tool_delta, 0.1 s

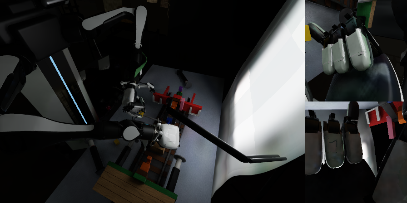R 51 590 346, 7 55 83, -97 -16 18, 69, tips 37 115 70, 38 20 77, 23 74 8, 39 72 -5, 53 72 -17. L -57 586 460, 14 98 -16, -33 -10 -94, 18, tips 29 -95 71, 31 -50 72, 20 -74 9, 32 -73 -5, 47 -73 -20. Camera 679, 0 73 68, 100 0 0

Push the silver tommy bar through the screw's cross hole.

R500500500500500500507t500499500i500501500m500500500r500500500l500500500 L500501508498501501482i500500500l500500500
